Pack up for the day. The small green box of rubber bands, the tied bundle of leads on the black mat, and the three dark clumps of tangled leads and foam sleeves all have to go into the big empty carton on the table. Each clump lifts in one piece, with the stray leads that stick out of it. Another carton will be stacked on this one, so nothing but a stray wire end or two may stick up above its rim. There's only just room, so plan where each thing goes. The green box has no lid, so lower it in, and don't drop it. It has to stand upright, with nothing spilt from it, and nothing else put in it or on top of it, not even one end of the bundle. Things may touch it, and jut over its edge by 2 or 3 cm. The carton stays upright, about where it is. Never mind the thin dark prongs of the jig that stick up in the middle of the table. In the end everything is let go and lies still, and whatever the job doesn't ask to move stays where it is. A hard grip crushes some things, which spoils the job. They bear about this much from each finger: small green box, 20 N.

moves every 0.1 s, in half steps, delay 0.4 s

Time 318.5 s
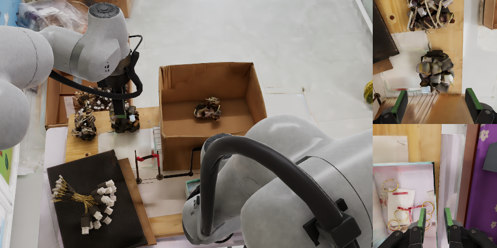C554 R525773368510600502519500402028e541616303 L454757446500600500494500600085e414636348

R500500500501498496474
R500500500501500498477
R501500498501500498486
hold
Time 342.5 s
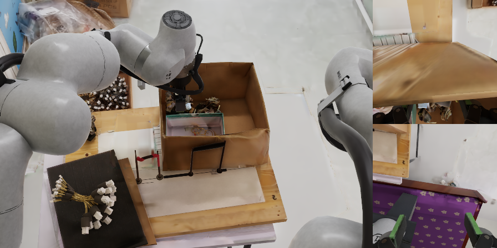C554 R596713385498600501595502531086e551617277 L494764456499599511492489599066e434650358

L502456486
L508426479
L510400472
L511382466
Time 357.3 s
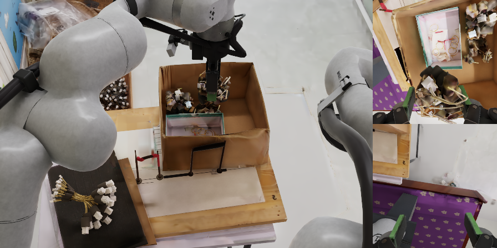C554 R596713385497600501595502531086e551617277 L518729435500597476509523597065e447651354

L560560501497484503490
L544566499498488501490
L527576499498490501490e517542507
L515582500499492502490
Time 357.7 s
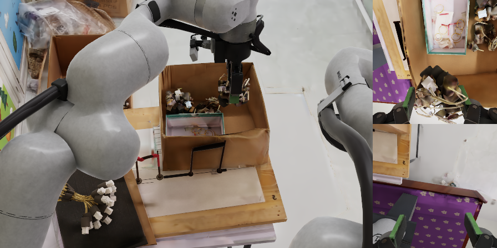C554 R596713385497600501595502531086e551617277 L531730433502597475499525597065e456661357

L508576502502492501490
L504582499502492501490
L502586494502494501490
L498580491502494501490
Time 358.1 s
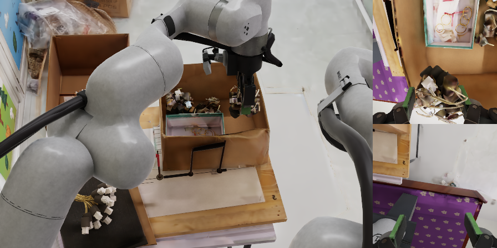C554 R596713385497600501595502531086e551617277 L538741432501596473495527596065e461670358

L496578491
L494570490
L494560492
L495540497
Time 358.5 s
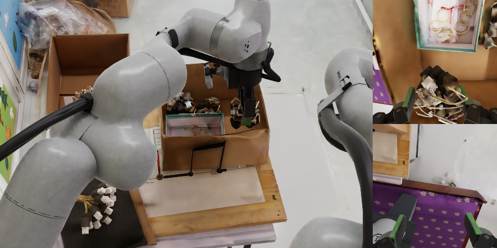C554 R596713385497600501595502531086e551617277 L539753432502596473495527596065e461673359

L494534498
L495528503
L495528503
L495522503
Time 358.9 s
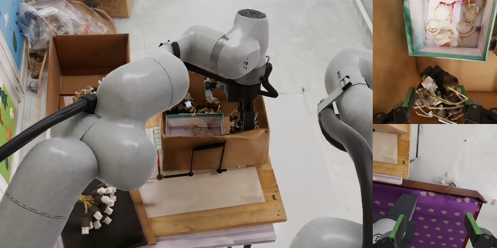C554 R596713385497600501595502531086e551617277 L539764430502596473494527596065e461674359

L495520503
L495520503
L495520505
L495522505
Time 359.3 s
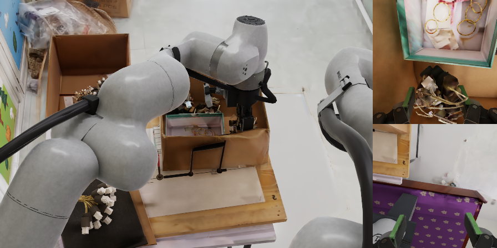C554 R596713385497600501595502531086e551617277 L539768430502596473494527596065e461675359

L495522505
L497516505
L497510503
L497504505
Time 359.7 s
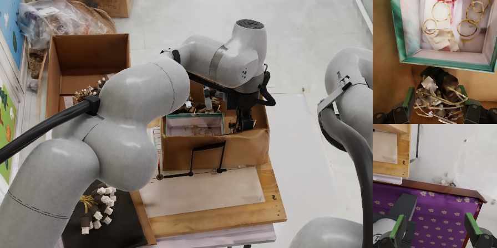C554 R596713385497600501595502531086e551617277 L539771430502596473494527596065e461676359

L497502505
L497502505
L497502505
L495502503
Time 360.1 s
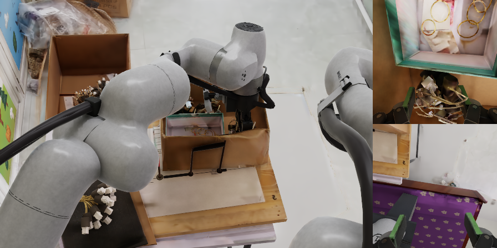C554 R596713385497600501595502531086e551617277 L539773429502596473494527596065e462677360

L496500501
L496500499
L496496499
L499496498
L499494498
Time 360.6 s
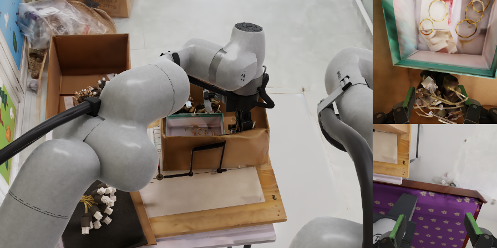C554 R596713385497600501595502531086e551617277 L539773430503596474493526596065e461677360

L499494498
L499496498
hold
hold
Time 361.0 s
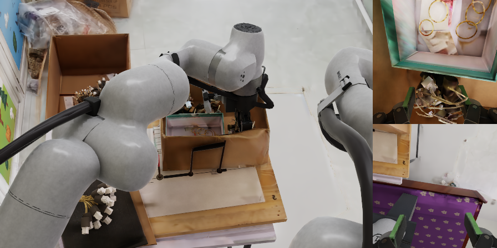C554 R596713385497600501595502531086e551617277 L539774430503596474492526596065e461677360

hold
hold
hold
hold
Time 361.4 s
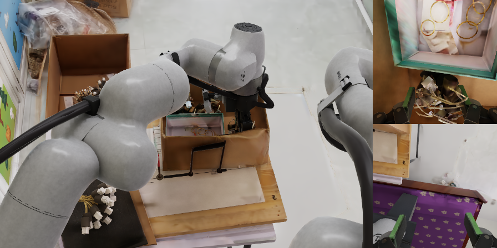C554 R596713385497600501595502531086e551617277 L539773430502596474492526596065e461676360

hold
L499500502500500500514
L499498502500500500509
L499498502500500500509
L500498500500500500505
L501476504
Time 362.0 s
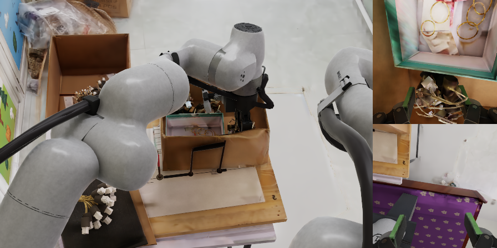C554 R596713385497600501595502531086e551617277 L539773430502596474492526596065e461676360

L500452508
L498418514
L494392515
L493374517
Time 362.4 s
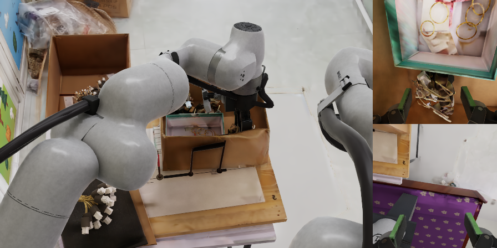C554 R596713385497600501595502531086e551617277 L539773430502597474492526596074e461676360

L493368519
L493366517
L493370517
L490402508498502499500
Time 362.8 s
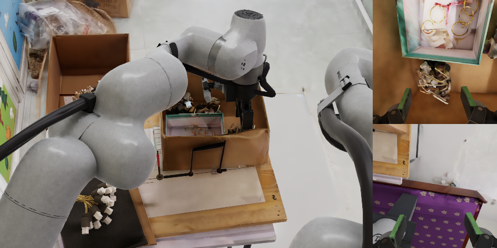C554 R596713385497600501595502531086e551617277 L538762433503597476492525597074e461673359

L481440493
L483480485500504500500
L455478467500508500500
L436482454502510499500
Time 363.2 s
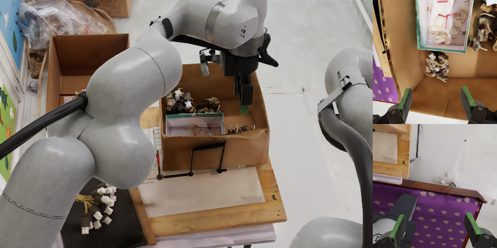C554 R596713385497600501595502531086e551617277 L536740436502597475492525596074e460671358

L415484440504512499500
L407490432504512501500
L397508414501514502500
L397524406501514502500
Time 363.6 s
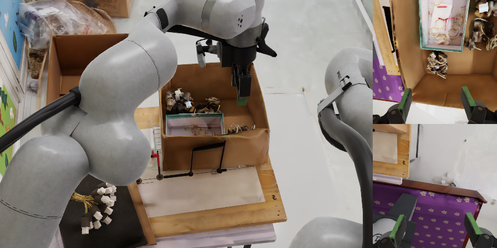C554 R596713385497600501595502531086e551617277 L533735436503597477491523597074e458665357

L407520415502514499500
L408510419505512497500
L409502424505512495500e450408408
L418498428505510495500
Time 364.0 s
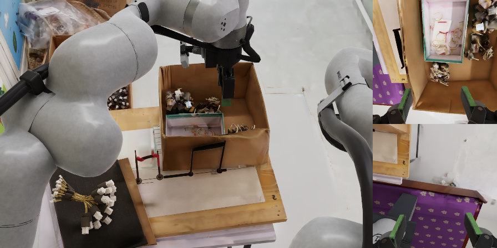C554 R596713385497600501595502531086e551617277 L522731432502598481495519598074e448647351

L417496432506510493500
L416496434506510493500
L421496440506510493500
L419496441506510491500
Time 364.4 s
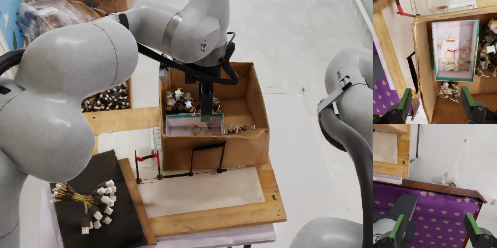C554 R596713385497600501595502531086e551617277 L509734423499599484499516599074e440634341

L419494441508510492500
L426494445508508492500
L424492444508508492500
L424492444508510492500
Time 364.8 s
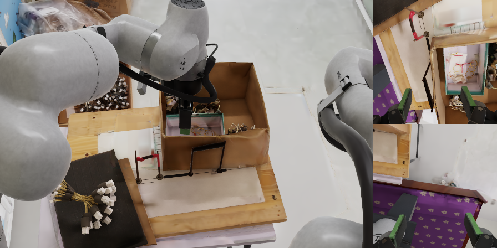C554 R596713385497600501595502531086e551617277 L497735414498599487503513599074e435626330

L429492448506510491500
L427492447509510490500
L427490447509510490500
L432490451509508490500
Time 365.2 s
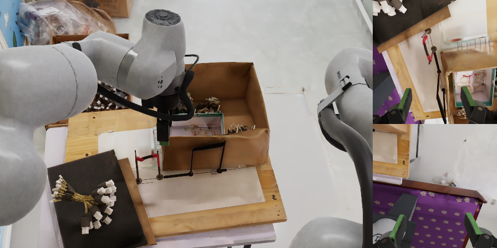C554 R596713385497600501595502531086e551617277 L485736407498600491507509599074e430620319

L430488450508508492500
L429488450509510490500
L433488455509510490500
L431488455511510490500
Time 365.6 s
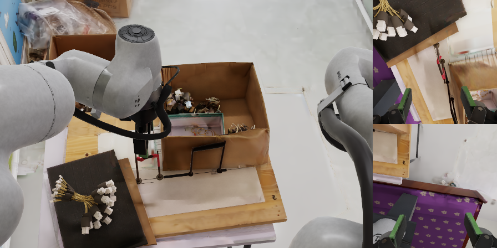C554 R596713385497600501595502531086e551617277 L473737399498600494511506599074e426616308

L431488455511510490500
L435488456511510490500
L435492456511510490500
L433498455513510491500
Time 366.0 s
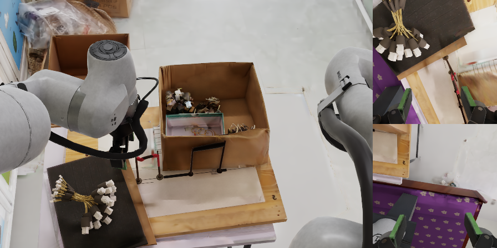C554 R596713385497600501595502531086e551617277 L461737392498600497514503599074e422615296

L439500459513510491500
L441508464513510491476
L448512470513512491476
L456514478514512493477
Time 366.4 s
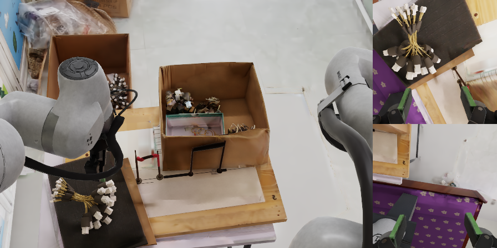C554 R596713385497600501595502531086e551617277 L449738385499600501518499598074e418615284

L465512484512512495487
L475504491512510495500
L480500499509508496500
L482498504509508496500
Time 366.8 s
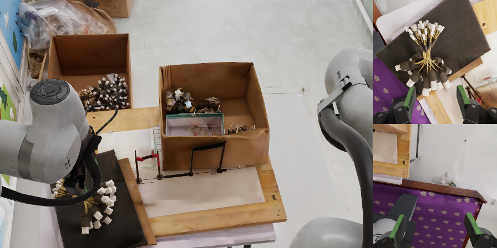C554 R596713385497600501595502531086e551617277 L440742378501600505521495598058e415617274

L486498507509508496500
L487500509507508498500
L487500509507506498500
L487498511507506498500
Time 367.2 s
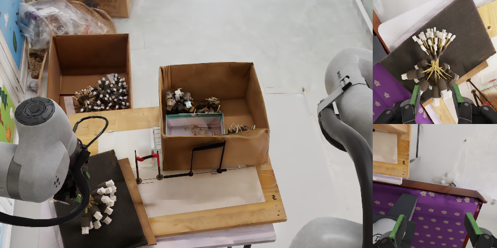C554 R596713385497600501595502531086e551617277 L435745374502600509524491597049e414618269

L487498511507506498500
L491492512505506497500
L494490515505504497500
L498488516503504497500
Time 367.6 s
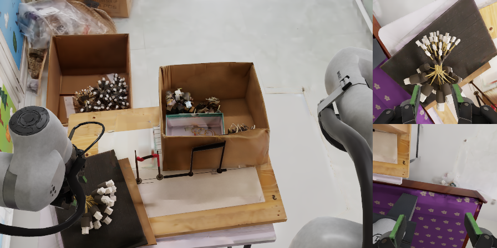C554 R596713385497600501595502531086e551617277 L434747373502599511526489596049e414619268

L498488516
L498488514
L500486516
L500486516
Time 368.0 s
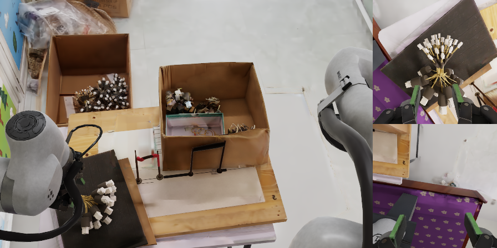C554 R596713385497600501595502531086e551617277 L432748372503599512527488596049e413619268

L503488513
L503492511
L503496505
hold
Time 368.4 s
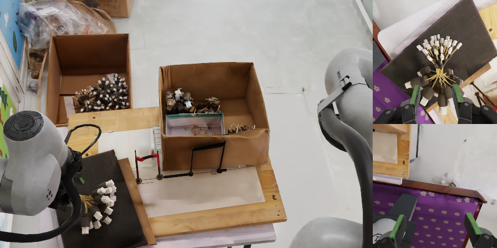C554 R596713385497600501595502531086e551617277 L432748373503599512528487595049e413619267

hold
L502502499
L502502499
L502502499
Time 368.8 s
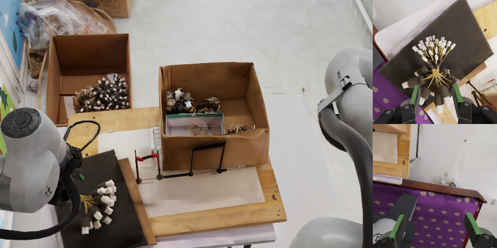C554 R596713385497600501595502531086e551617277 L432746374504599514528486595049e413619267

L502502499
hold
hold
hold
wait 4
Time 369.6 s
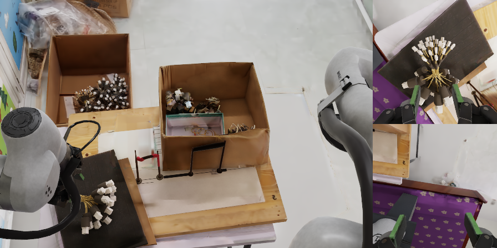C554 R596713385497600501595502531086e551617277 L432747374504599513528486595049e413619268

hold
L502518501
L503538503
L502560507
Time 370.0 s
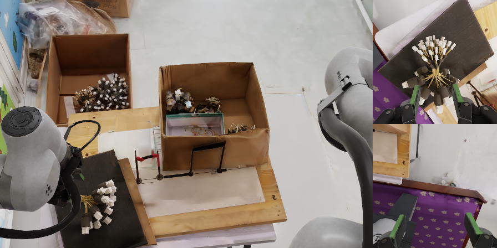C554 R596713385497600501595502531086e551617277 L432747374504599513528487595049e413619269

L503576513
L503584513
L503586513
L501574511502498501500
L501562511
L501540511
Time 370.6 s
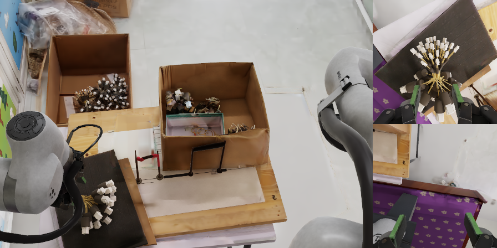C554 R596713385497600501595502531086e551617277 L432753375504599512528487595049e414617277

L503522511
L504508509
L504502509506500500500
L504498507507500498460
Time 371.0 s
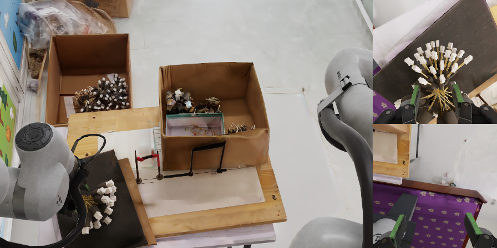C554 R596713385497600501595502531086e551617277 L432763375503599511528488595049e417615291

L503498503504500499460
L502500499502500499460
L499502496502500501461
L499502496502500501470
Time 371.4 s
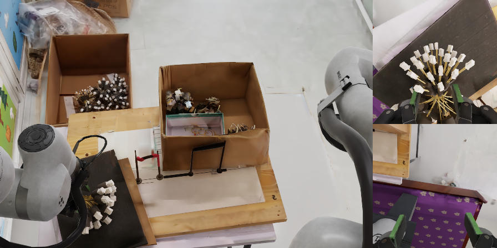C554 R596713385497600501595502531086e551617277 L432765376503599511527488595048e418615296

L499502496500500500478
L499502496500500500487
L499500496500500500488
L498474493500500500488
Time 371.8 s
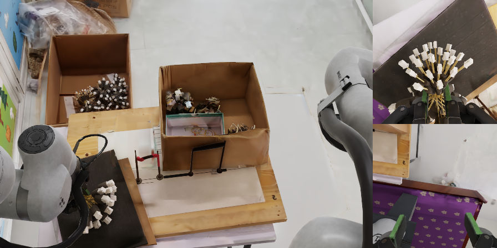C554 R596713385497600501595502531086e551617277 L433765377504599513527486595017e418615296

L497448489500500500488
L496414484
L494384484
L493398488
L492424492
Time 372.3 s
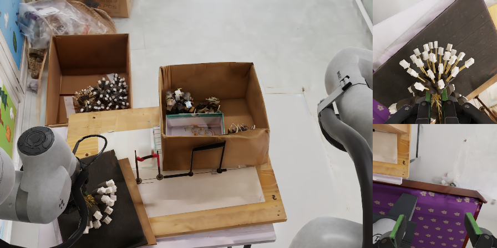C554 R596713385497600501595502531086e551617277 L433764377504599513527486595012e417615294

L488456493
L486480492
L487488494
L488490499
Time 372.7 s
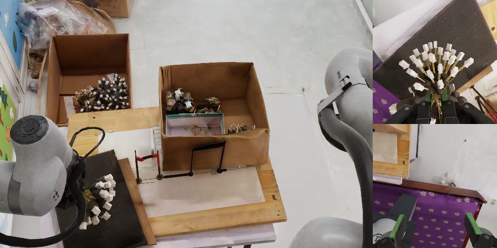C554 R596713385497600501595502531086e551617277 L434754375505599513528486595012e414616280

L491492502
L497494503
L501496502
L503498503
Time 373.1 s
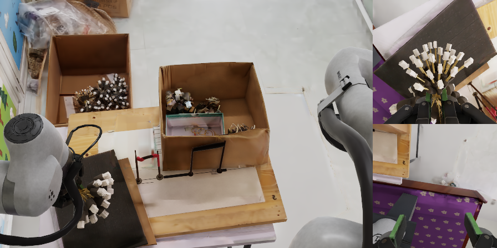C554 R596713385497600501595502531086e551617277 L433751374505599514528486595012e413618272

hold
hold
hold
hold
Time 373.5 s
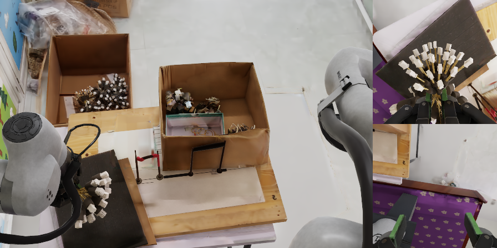C554 R596713385497600501595502531086e551617277 L432750374504599514527486595012e413618271

L499476502
L499452502
L501416502500498500490
L503386505
L517374515504496499490
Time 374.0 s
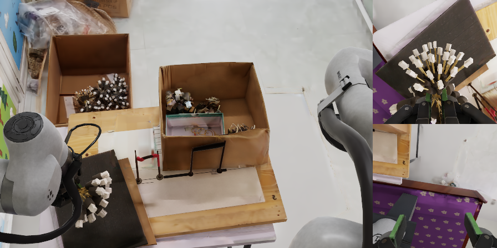C554 R596713385497600501595502531086e551617277 L432749374504599514527486595012e413618270

L529370522504496499490
L546398535504494499490
L560426545501494498490
L564454546499494498490
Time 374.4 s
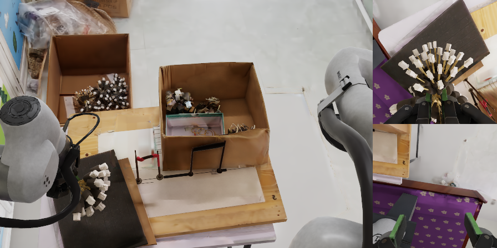C554 R596713385497600501595502531086e551617277 L432739375503599512526488596011e413621263

L577480554497496495490
L585496560495496495490
L585504560494496492490
L592510568496496493490
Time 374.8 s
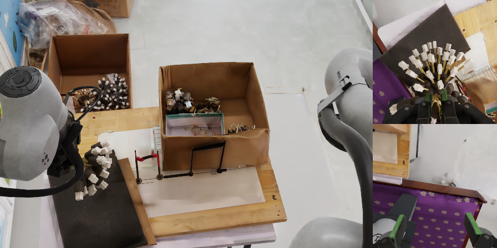C554 R596713385497600501595502531086e551617277 L436722380501599516523484596011e412623257

L594512575496496493490
L591514572498496491490
L592516574498496491490
L593516577498496491490
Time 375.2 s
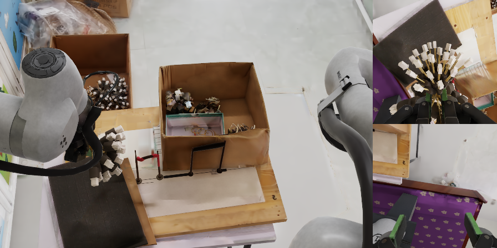C554 R596713385497600501595502531086e551617277 L445719387500599516521485597011e415620265

L588516573498496491490
L589516576500496492490
L591516578500496494490
L584516574502496494490
